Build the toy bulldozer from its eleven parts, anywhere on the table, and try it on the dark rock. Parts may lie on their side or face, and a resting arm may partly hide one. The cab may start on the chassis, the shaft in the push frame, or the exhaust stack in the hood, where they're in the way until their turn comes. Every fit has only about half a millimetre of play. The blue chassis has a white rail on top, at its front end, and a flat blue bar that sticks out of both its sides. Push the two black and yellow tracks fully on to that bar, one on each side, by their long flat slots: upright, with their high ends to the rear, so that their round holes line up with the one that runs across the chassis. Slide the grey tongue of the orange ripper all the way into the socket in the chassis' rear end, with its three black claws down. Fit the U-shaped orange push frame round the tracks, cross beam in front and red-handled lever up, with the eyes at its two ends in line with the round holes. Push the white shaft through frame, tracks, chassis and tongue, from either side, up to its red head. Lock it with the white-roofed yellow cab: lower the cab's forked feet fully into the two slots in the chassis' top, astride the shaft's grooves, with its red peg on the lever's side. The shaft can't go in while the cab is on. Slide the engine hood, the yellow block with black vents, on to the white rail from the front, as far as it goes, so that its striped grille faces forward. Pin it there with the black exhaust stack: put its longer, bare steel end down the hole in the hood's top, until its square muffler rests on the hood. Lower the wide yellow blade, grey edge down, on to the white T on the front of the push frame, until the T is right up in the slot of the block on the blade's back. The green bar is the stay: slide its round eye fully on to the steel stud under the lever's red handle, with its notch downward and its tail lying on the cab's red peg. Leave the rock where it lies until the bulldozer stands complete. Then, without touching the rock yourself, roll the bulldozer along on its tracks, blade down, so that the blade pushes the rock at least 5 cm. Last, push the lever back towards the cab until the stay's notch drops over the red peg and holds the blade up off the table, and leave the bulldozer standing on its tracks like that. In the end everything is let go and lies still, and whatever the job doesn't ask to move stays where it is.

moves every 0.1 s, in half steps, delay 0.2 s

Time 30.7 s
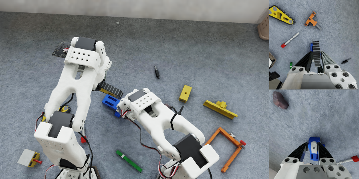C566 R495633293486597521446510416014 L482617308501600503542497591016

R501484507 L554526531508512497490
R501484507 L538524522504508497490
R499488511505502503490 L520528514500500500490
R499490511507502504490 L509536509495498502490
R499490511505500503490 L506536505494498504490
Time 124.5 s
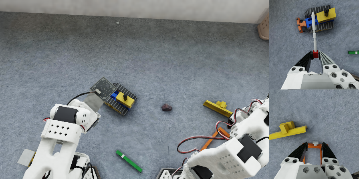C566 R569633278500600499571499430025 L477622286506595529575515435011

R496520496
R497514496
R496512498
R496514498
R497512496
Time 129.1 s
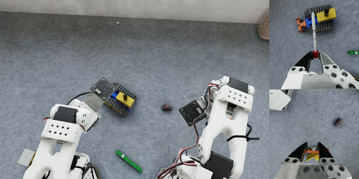C566 R542620288502600499442502581015 L477622286506595529575515435012

R503498504501404498490
R502496505503402499490
R502496505503400499490
R501496503500400500490
R499496502499400502490
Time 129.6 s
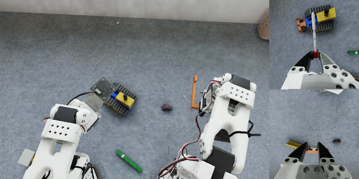C566 R542620288500600500400500501015 L477622286506595529575515435012

R473498500500428500490
R446498495500454500490
R437498493500458500490
R442496491503460499490
R445498488504462500490
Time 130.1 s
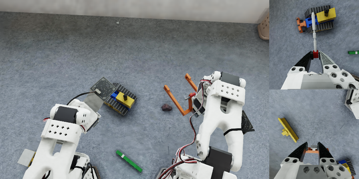C566 R535620288499600500417499444015 L477622286506595529575515435012

R446502486504462500490
R451518482504460500490
R455530477502462501490
R471522486502476501490
R487524495502490501490
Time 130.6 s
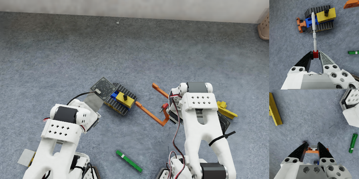C566 R522624283500600498440499420015 L477622286506595529575515435012

R491530500504496500490
R493530496
R494526495498496499490
R495522497
R495518497
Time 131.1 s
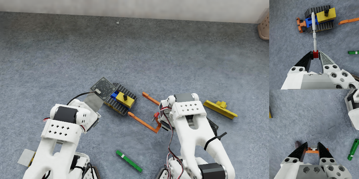C566 R521630282500600500444500417015 L477622286506595529575515435012

R496514500
R496514500
R494514499
R495514497
R496508500
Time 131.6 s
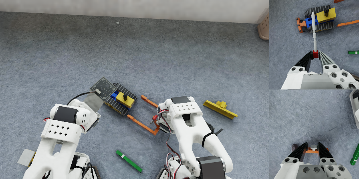C566 R520635282500600499444499417015 L477622286506595529575515435012

R496502500
R496500500
hold
hold
R496500503
hold
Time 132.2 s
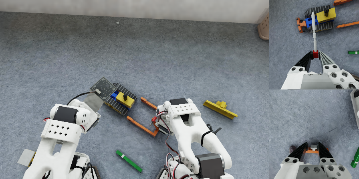C566 R520636281500600499445499417015 L477622286506595529575515435012

hold
hold
L499500529496494500490
L497498559490488502490
L497494568490486502490
L492494570488484501490
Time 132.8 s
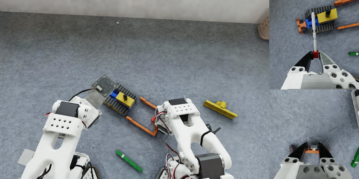C566 R520636281500600500445499417015 L477623291505597524575513435012

L488498572486484502490
L487498561487486500490
L485508560488488501490
L482520563487488500490
L482520554488488501490
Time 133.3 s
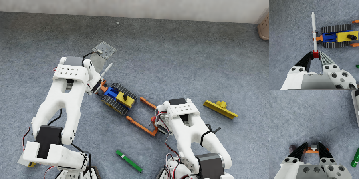C566 R520636281500600500445499417015 L475624308501599513582506443012

L487526534494492499490
L492536516496496500490
L495536511494496499490
L495528511496496500490
L493520510
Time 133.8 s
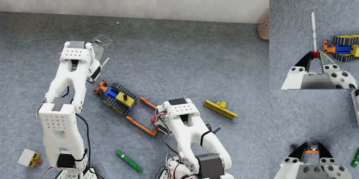C566 R520636281500600500445499417015 L474632315500600503584501446012

L494516508497496501490
L494510508
L500504500
L504498496500498500490
L508498493
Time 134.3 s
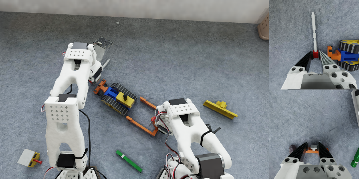C566 R520636281500600500445499417015 L474636316500600501585500447012

L507498495
L509498496
L505498498
hold
hold
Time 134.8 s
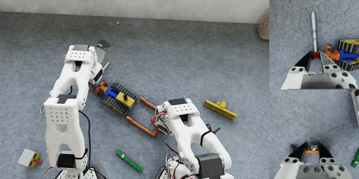C566 R520636281500600500445499417015 L474636314500600500586500449012

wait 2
R499498502500496500490
R498494504500494500490
R498496504498494499490
R496498507
R494498504
R494498504500500500490
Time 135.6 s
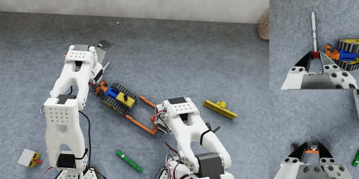C566 R519636282500600500445500416015 L474636314500600500586500449012

R494498504
R493498505
R491498509
R489498508
R494498504
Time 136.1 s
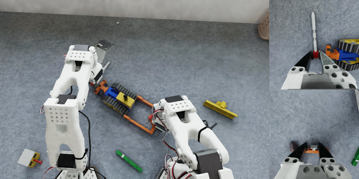C566 R518636283500600500447500415015 L474636315500600500586500449012

hold
hold
hold
R490498506
R482498513
R479500514
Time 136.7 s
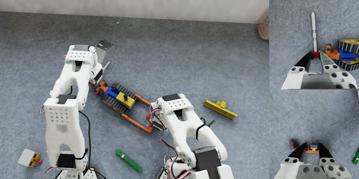C566 R516635284500600500447500415015 L474636315500600500586500449012

R480500512
R479498514
R480498512
R480498512
R480500512
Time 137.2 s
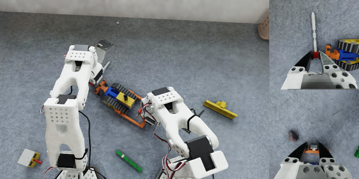C566 R511635288500600500447500416015 L474636315500600500586500449012

R480500512
R483500512
R487498507
R490498506
R487500507
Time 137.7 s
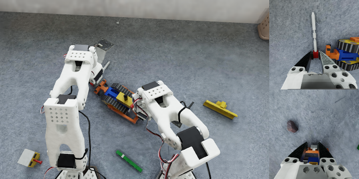C566 R507635290500600500447500415015 L474636315500600500586500449012

R487500507
R491498504
R494500504
R494500504
hold
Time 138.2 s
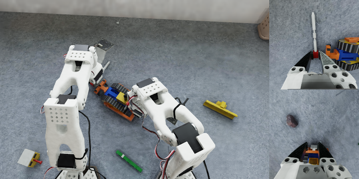C566 R504635292499600500447500415015 L474636315500600500586500449012

hold
hold
hold
R506502496496500498490
R510504494
R510504494
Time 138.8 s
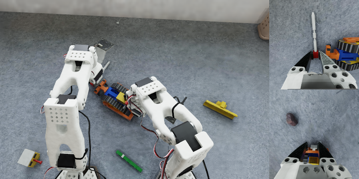C566 R504635292500600500447500415015 L474636315500600500586500449012

R506502496
R504502497
hold
R504500497
R504500500
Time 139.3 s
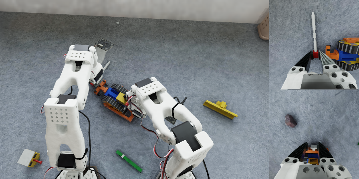C566 R504636291500600499447499415015 L474636315500600500586500449012

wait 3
L495500502498502499490
L487500504
L491454495500502500490
L498408481500504500490
L498422463504502500490
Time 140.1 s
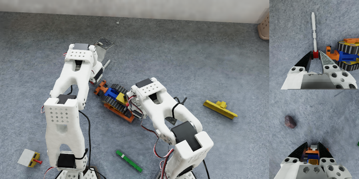C566 R505636291501600498446499416015 L474634313500600497585498447012

L497462445
L495486430496496500490
L493492429
L491502428
L493506425496498500490
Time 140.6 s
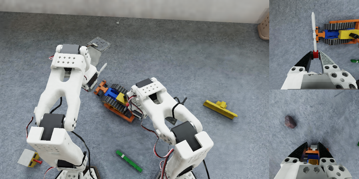C566 R505636291501600498447499416015 L473621301500600501585500447012

L497504453
L493514456
L493524443
L490530435
L494520459
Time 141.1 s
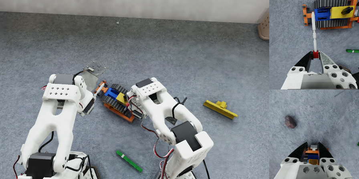C566 R505636291501600498447499415015 L472623286500600500585500448012

L496526478
L495534484
L495536479
L496528485
L497522487
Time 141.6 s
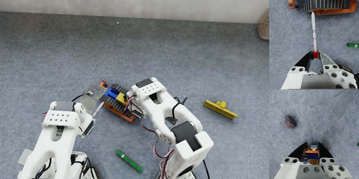C566 R505636291501600498447499416015 L472631278500600500585500448012

L496518491
L497516492
L497514492
L496510494
L500504500
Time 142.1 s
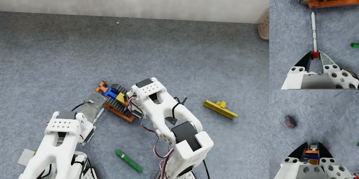C566 R505636291501600498447499416015 L471636276500600500585500447012

L504500506
L503500508
L502500505
L502498505
hold
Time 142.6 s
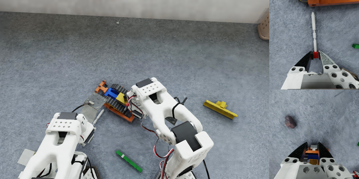C566 R505636291501600498447499416015 L471636276500600500586500448012

hold
hold
hold
hold
hold
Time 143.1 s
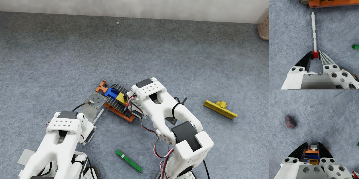C566 R505636291501600498447499416015 L472636277500600500586500448012

hold
R496498504502498501490
R492496507505496503490
R493496505505496503490
R494496504
R495500502
R496500503
R496500503
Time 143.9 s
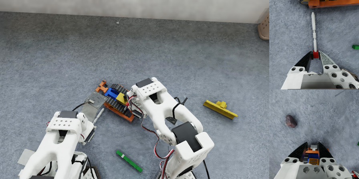C566 R505635291500600499447499415015 L472636277500600500586500448012

R496498503
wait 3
L502498501497502501490
L504498500496504500490
L504498502
hold
hold
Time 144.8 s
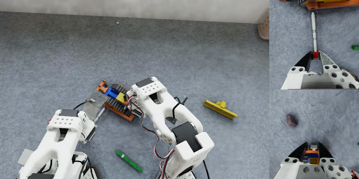C566 R504635292500600500447500415015 L472636278500600500585500447012

hold
hold
hold
hold
L501500503
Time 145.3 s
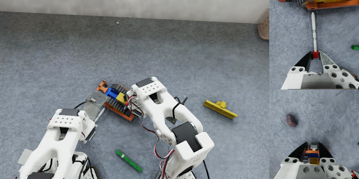C566 R504635292500600500447500415015 L472636277500600499585500447012

L504500506503498499490
L504500506
L502500505
L502500505
L504500509
L506500510
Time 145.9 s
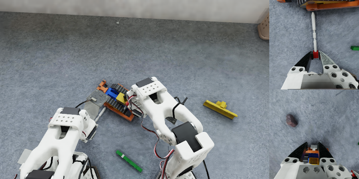C566 R504635292500600500447500415015 L473636278500600499585499447012

L506500510
L505500512
L507502513
L506500514
L507500513
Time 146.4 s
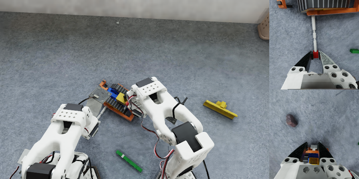C566 R504635292500600500447500415015 L474636280500600499585499448012

L504500509
L502500505
L503500504
L503500504
hold
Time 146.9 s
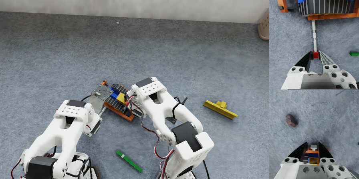C566 R504635292500600500447500415015 L475636281500600498585499448012

hold
hold
hold
hold
hold
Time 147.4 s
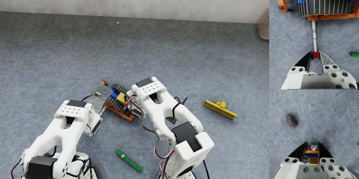C566 R504635292500600500447500415015 L475636281500600499585499448012

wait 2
L498500504502502501490
L497500505500506500490
L502500510
L509500513
L511500514
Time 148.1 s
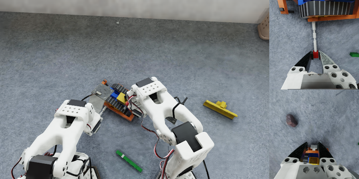C566 R504635292500600500447500415015 L475636282500600499584499446012

L509500513
L504498509
L507498508
L508500511
L507500508
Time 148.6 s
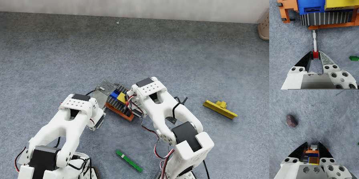C566 R505635292500600500447500415015 L477636285500600499584499446011

L505498507
L507498508497500501490
L504498504
L503498504
hold
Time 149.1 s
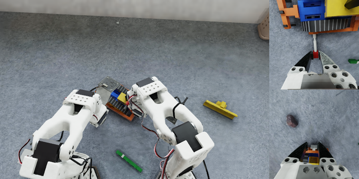C566 R505635292500600500446500416015 L478636287500600498584499446011

hold
L497500496497498501490
L495502493497496501490
L494500495500498500490
L492500494503502499490
L492500494
L492502489
L493500492
L494500495
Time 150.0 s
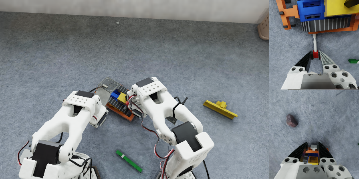C566 R505635292500600500447500415015 L478636286500600500584500446011

L496502496
L496500496
L496500496
L496500496
L497502496
hold
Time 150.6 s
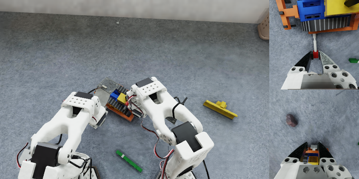C566 R504635292500600500447500415015 L478636286500600500584500445011

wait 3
R504502500
R508504497
R506502496
hold
hold
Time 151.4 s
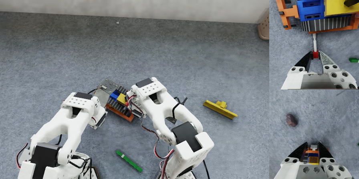C566 R504635292500600500448500415015 L477636286500600500584500445011

hold
hold
hold
hold
L506498501500496500490
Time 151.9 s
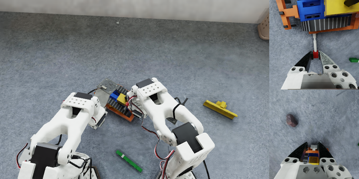C566 R505635292500600500448500414015 L477636286500600500584500445011

L511498501497494501490
L511500505
L509500509
L507498508
L504498504
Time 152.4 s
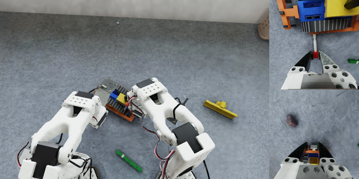C566 R505635292500600500448500415015 L478636286500600499585499448011

L504500502
L505500503
L505498503
L504498502
L503500504
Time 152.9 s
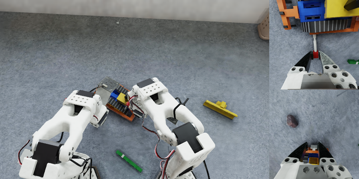C566 R505635292500600500448500415015 L478636286500600498586499448011

hold
hold
hold
hold
hold
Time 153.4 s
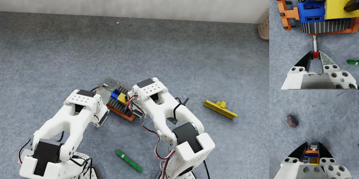C566 R505635292500600500448500415015 L479636286500600498585499448012

L504500506
L507500513
L510500516
L513500518
L513498518
L512498517
L507500513
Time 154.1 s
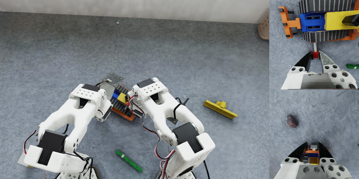C566 R505635292500600500448500415015 L481636290500600499586499448012

L506500510
L507500513
L508500515
L508500511
L506498510
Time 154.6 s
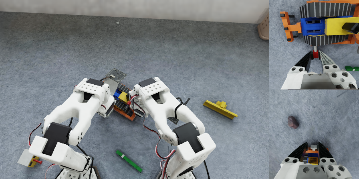C566 R506635292499600501446500416015 L482636292499600496585499448012

L504498509
L506498510
L505498507
L503498504
L501498503
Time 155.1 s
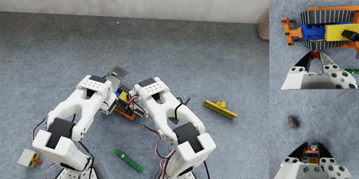C566 R506635292499600501446500416015 L483636294499600497585499448011

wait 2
L504500506505502498490
L506500510505502498490
L505500507
L506498505500500500490
L507498508
L510498512
